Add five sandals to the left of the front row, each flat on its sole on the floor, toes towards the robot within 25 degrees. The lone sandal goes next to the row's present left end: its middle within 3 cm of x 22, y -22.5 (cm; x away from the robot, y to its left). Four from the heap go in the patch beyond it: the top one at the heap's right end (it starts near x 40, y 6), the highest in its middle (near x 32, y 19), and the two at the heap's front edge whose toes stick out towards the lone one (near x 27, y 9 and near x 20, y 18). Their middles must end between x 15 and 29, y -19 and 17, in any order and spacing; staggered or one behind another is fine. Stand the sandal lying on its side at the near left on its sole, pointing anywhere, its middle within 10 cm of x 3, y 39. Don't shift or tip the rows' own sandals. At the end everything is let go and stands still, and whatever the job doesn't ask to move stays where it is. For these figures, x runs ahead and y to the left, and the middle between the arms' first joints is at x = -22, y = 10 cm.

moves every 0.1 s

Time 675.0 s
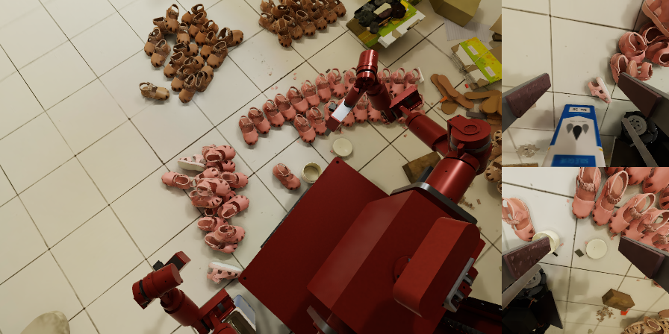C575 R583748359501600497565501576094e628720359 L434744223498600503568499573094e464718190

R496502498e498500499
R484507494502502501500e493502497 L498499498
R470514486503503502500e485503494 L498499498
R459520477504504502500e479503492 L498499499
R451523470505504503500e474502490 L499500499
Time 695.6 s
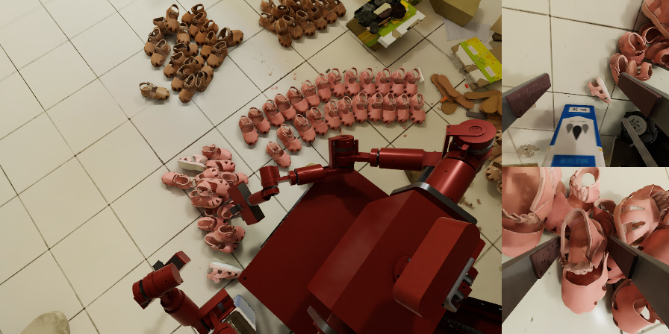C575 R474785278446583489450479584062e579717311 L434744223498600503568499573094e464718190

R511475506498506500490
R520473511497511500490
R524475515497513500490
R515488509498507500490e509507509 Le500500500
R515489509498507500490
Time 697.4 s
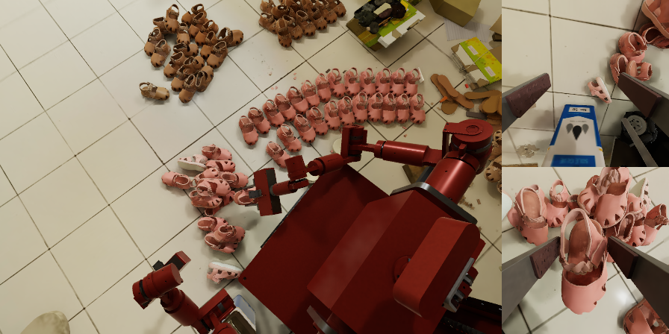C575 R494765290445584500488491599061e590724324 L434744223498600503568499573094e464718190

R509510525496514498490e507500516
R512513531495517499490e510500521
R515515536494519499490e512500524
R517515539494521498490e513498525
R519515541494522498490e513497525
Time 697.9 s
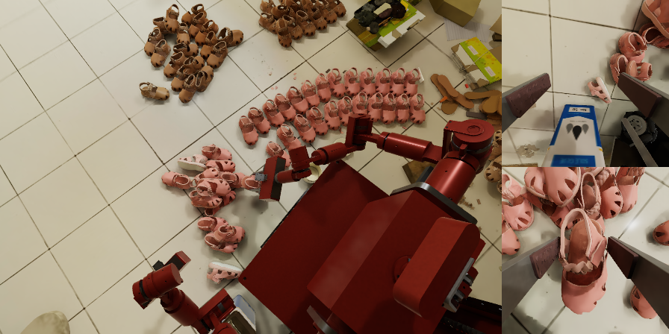C575 R502772308450586510524503597061e596724335 L434744223498600503568499573094e464718190

R520514540494522499490e515497525
R521513539494522499490e515497523
R521512536495521500490e515496522
R520510532495519500490e514496519
R517508527496515500490e512497515
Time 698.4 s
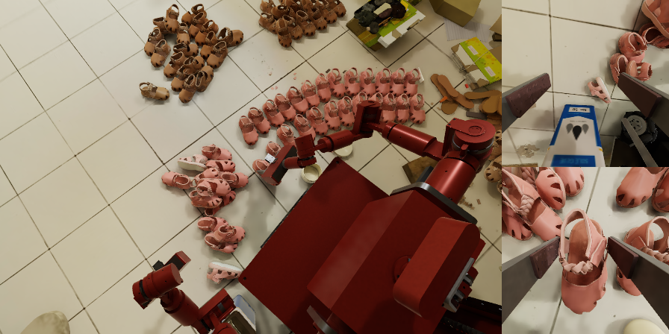C575 R513779327456588519560512579061e603722346 L434744223498600503568499573094e464718190

R513506519498511500490e508497511
R508504511499506500490e504498506
R502501504e502499502
hold
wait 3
R501506500
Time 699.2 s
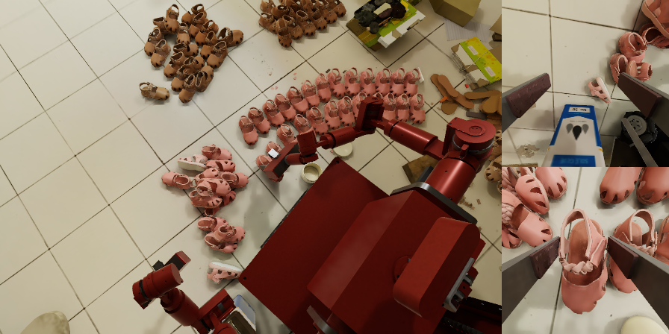C575 R515780331458588522566513574061e606722348 L434744223498600503568499573094e464718190

R501512501500501500490
R500513501e507514485
R500512499e508516482
R501512498
R501511500
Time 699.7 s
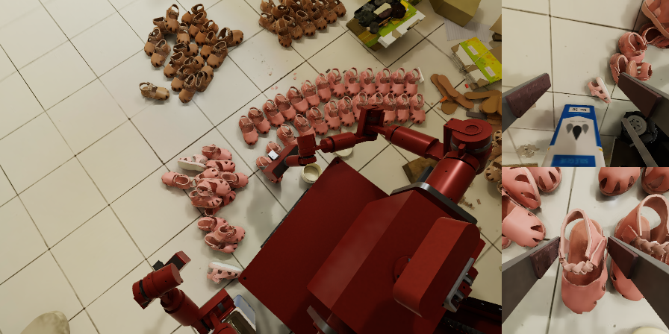C575 R516787332458588522567514573061e608726344 L434744223498600503568499573094e464718190

R500510500
R500505500500500500522e503507490
R500501500499500499522e503506491
R500500499499500500515
hold
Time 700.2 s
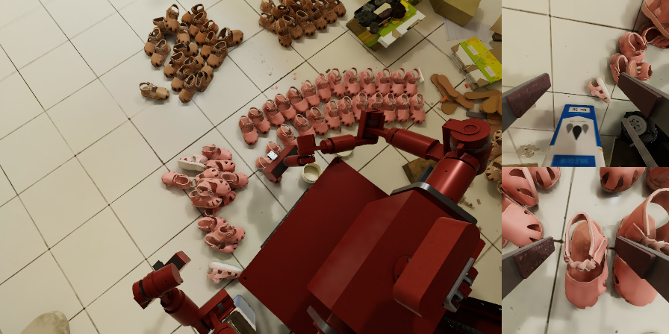C575 R515788332458588521567514573083e610728341 L434744223498600503568499573094e464718190

hold
hold
R504489498
R509478495
R510468505
R509461516
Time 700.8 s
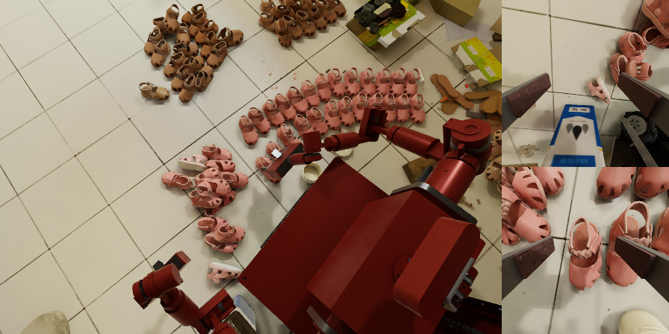C575 R519778332458588521566514573083e610727344 L434744223498600503568499573094e464718190

R506468518
R504478515
R502490508
R500498502
hold
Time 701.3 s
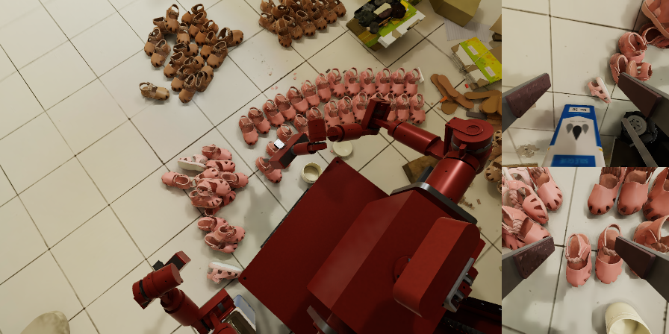C575 R520770337458588521567514573083e610724349 L434744223498600503568499573094e464718190

hold
L500501504e500500501
L500504515503497500500e502500502
L500508528506494500500e504502504
L501512540508493500500e506502506
L504515551510491499500e507503507
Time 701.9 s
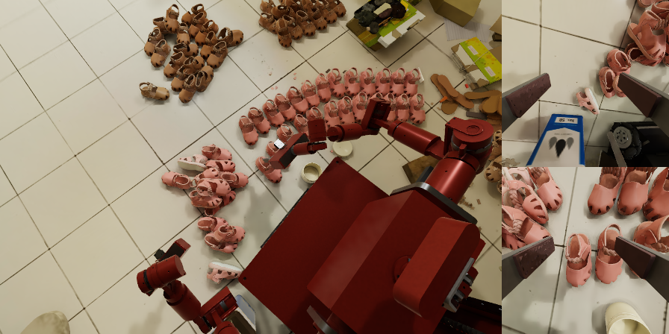C575 R520770337458588521567514573083e610724349 L434748237497599513560492579094e466719192

L508516558511489498500e508503508
L511516562512488496500e509503509
L515516564513487495500e510503509
L518514564513487494500e510503508
L521512560512488493500e510502508
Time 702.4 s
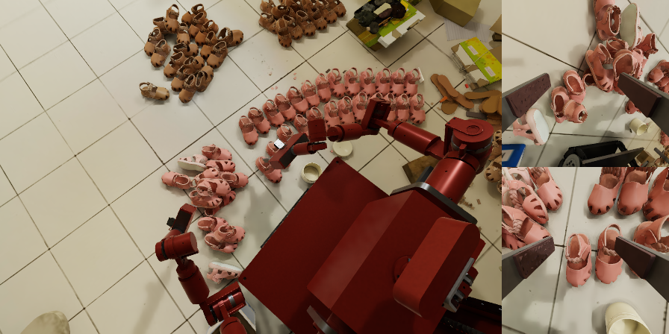C575 R520770337458588521567514573083e610724349 L441756271500593536538467587094e471720196

L521510555512488492500e510502508
L520508548511490492500e509502506
L518506538508492493500e507501506
L514504528506493495500e505501504
L508502516503496497500e503501502
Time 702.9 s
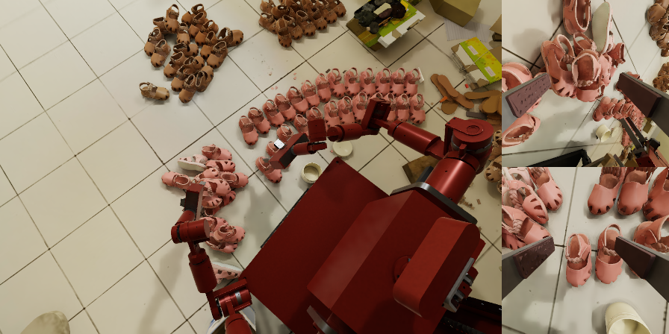C575 R520770337458588521567514573083e610724349 L450759292504587550518450585094e475721199

L503501505e501500501
hold
hold
hold
hold
L501505503501500500484
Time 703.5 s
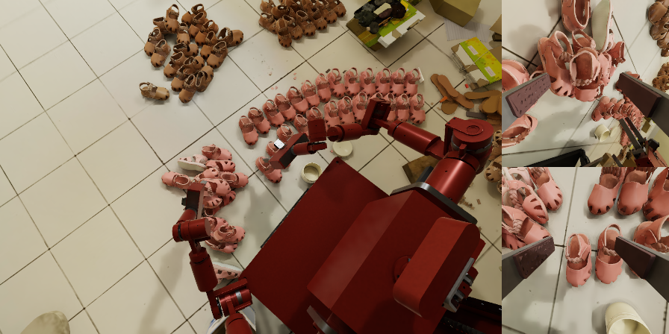C575 R520770337458588521567514573083e610724349 L452760293505586551517449585089e475721200

L501511505501499500484
L500513505500499500494
L500510505
L501509505500500500492
L501511506500500500493e496499498
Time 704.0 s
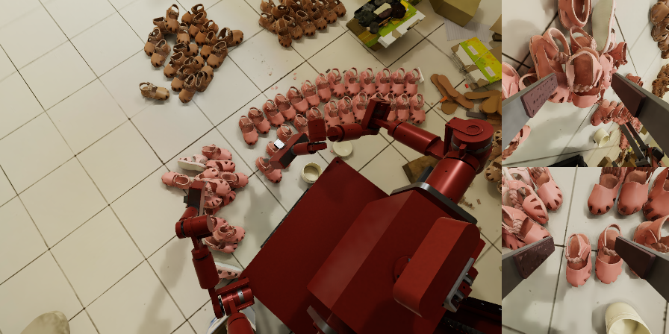C575 R520770337458588521567514573083e610724349 L452766297505586551516449584074e476722200

L501512506e496499498
L500511505
L500510506
L500511506
L500508505
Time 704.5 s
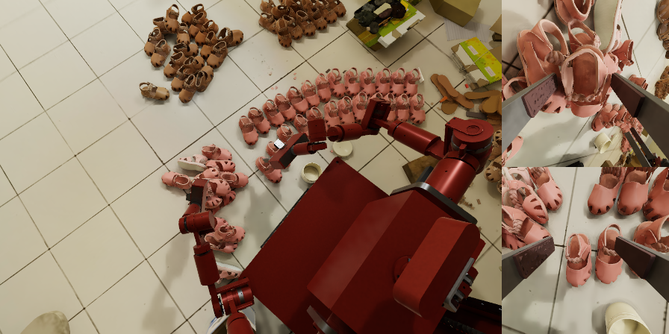C575 R520770337458588521567514573083e610724349 L452772299505586551515449585073e476721200

L500503502500500500460
L500500500500500500460e495499496
L500500500500500500460e495499496
L499500500500500500460
L500500500500500500460
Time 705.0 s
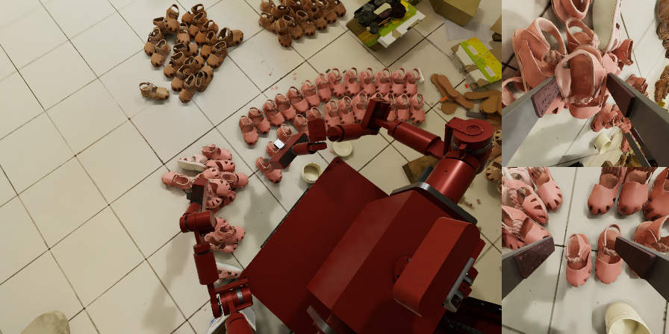C575 R520770337458588521567514573083e610724349 L453772300505586551516449584061e475721201

L500500500500500500460
L501488499
L501477498
L513474497496506502490
L526473495492512504490
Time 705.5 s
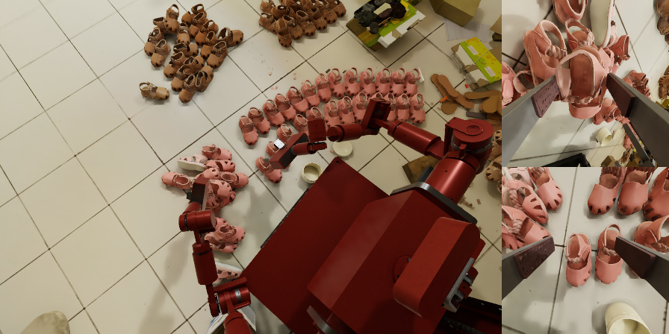C575 R520770337458588521567514573083e610724349 L456764298506588546522454586061e473718203

L530475496492514504490e489481514
L529478496492513504490e488480514
L522483497494510503490
L515488497495507502490
L508494499498503501490
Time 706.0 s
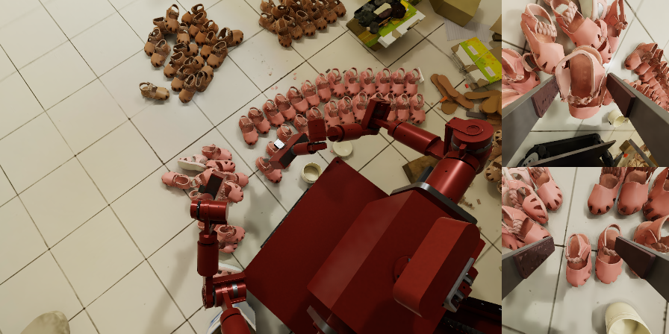C575 R520770337458588521567514573083e610724349 L469754297509593535540465584061e470710209

L502498501e496497499
Le495497499
hold
hold
hold
L509508500498504500490e501498503
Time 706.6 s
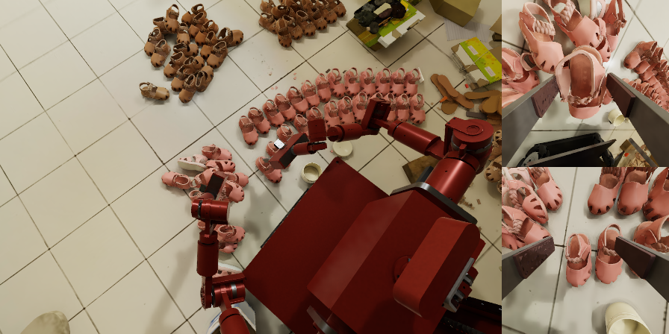C575 R520770337458588521567514573083e610724349 L470754297509594534542465584061e470709210

L531528500492513502490e507496511
L549547498487521504490e514493519
L552553492486524505490e518492522
L540546488488521506490e517493519
L522528491492513504490e512495512
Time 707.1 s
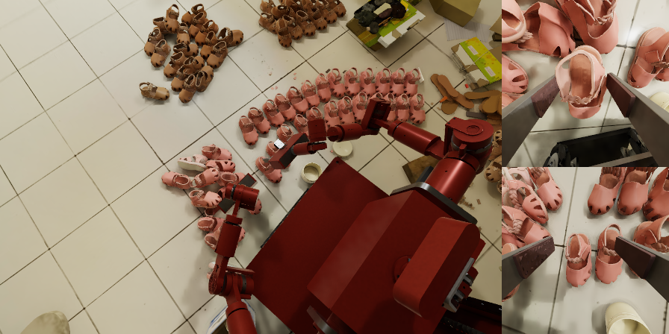C575 R520770337458588521567514573083e610724349 L491777293509599510571487569061e477706218

L507510496497505501490e505498505
hold
hold
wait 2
L500506500
L500512501
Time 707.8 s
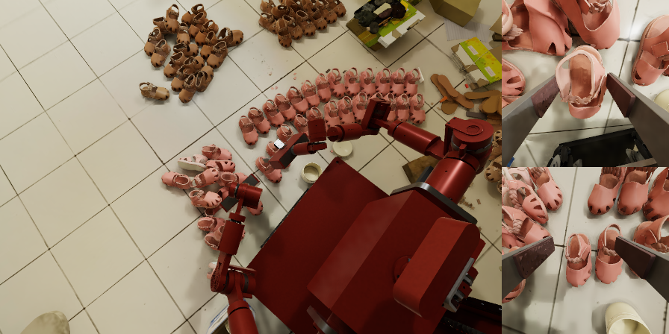C575 R520770337458588521567514573083e610724349 L492780293509599509573488567061e478706219

L500513500
L500512500e513511498
L500512500e515512499
L502511500
L501509500
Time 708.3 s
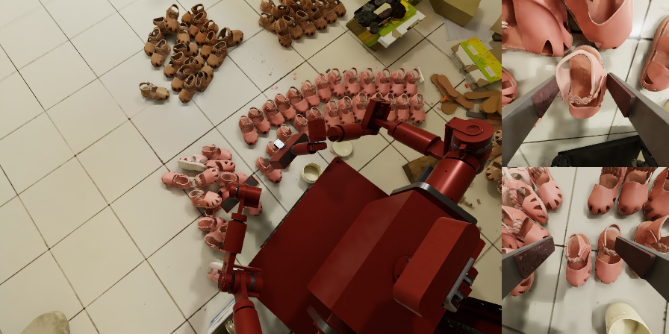C575 R520770337458588521567514573083e610724349 L492786293508599509573488567061e483710219

L500505500500500501534
L500501500500500501534
L500500500500500500524
hold
hold
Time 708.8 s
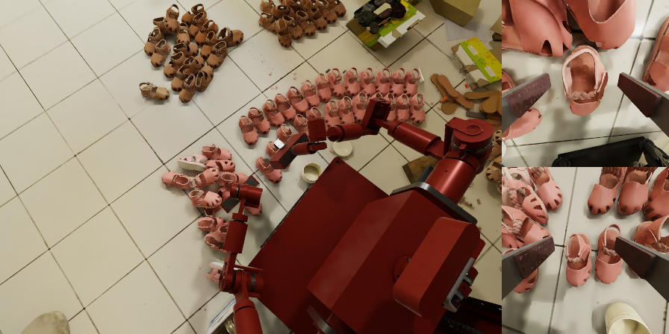C575 R520770337458588521567514573083e610724349 L492787293508599509574489567094e483710219

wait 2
L499488499
L499477498
L496467492500495498500
L493459485499491496500
L491458480497488494500
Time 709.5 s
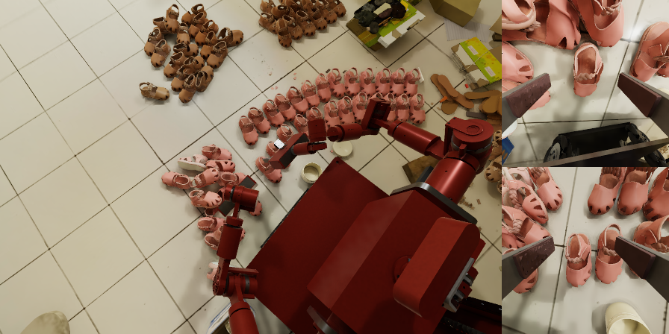C575 R520770337458588521567514573083e610724349 L491771288512599508566486574094e478709216

L490458477497486493500
L490457477497486493500
L490457477497486493500
L491459477497486493500e479490491
L491461478497486493500e478489490
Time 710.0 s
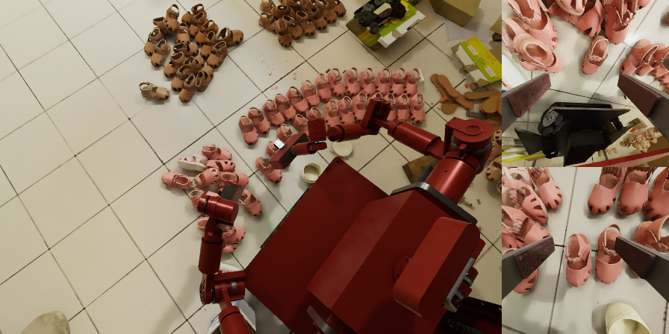C575 R520770337458588521567514573083e610724349 L486750276522597506544484589094e470706213

L492470484498490495500
L494479488499494497500
L497490494500497499500
L499498499
Le496498498
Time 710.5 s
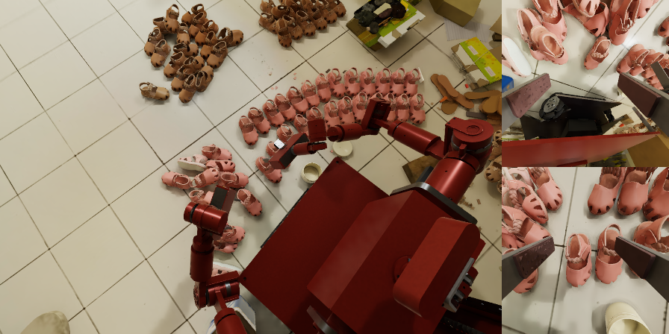C575 R520770337458588521567514573083e610724349 L483740271526596507533484593094e466704211

Le496497498
hold
L498503498e498501497
L492511494500499499500e491503487
L485520486500497498500e483506475
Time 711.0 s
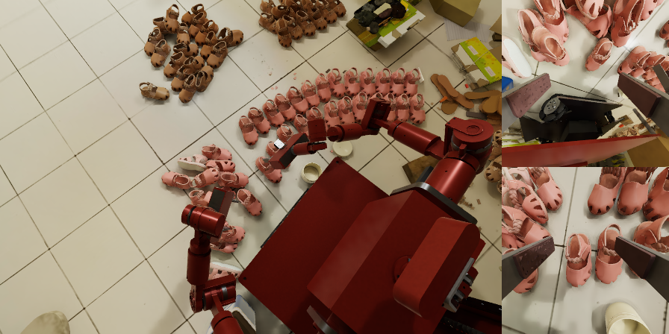C575 R520770337458588521567514573083e610724349 L481744269527596508531483594094e462705206

L479528478500497498500e477508462
L474535470500496498500e473507452
L473538461500495498500e472505442
L473539452499495497500e473500436
L476538445498495497500e476494433
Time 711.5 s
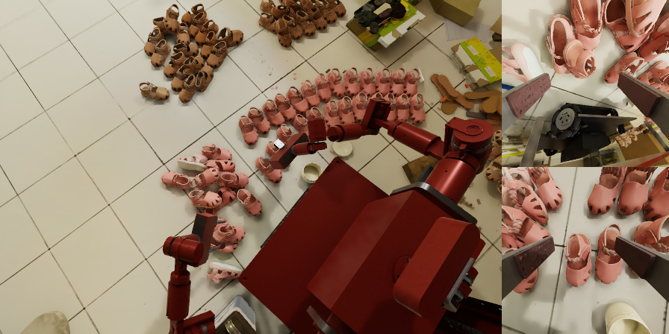C575 R520770337458588521567514573083e610724349 L467763250531595510523482596094e448707178

L480534441497494497500e480488433
L483529440497493496500e484483436
L487523442497493497500e488479441
L490517447497494497500e492477449
L493512455498495497500e495478459
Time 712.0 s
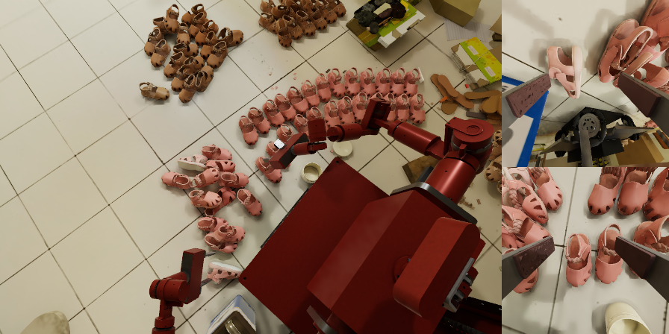C575 R520770337458588521567514573083e610724349 L459776221535593510511485598094e441698148

L496508466498495498500e498482470
L498504480499497499500e499489483
L499501492e499495493
L501500498
hold
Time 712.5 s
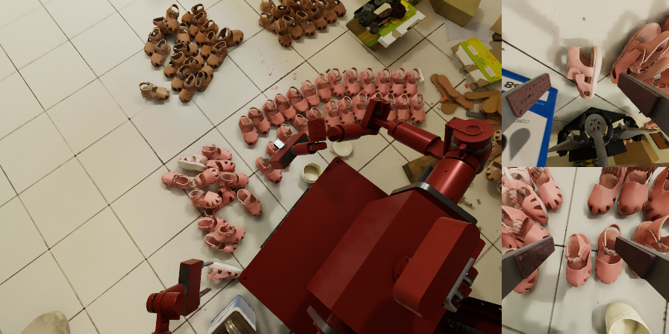C575 R520770337458588521567514573083e610724349 L458777214536593510508486599094e441695141

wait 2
L502506499499497500500
L504511500499495500500
L505513500499496500500
L503509499e509516498
L504508500500498500494e510517498
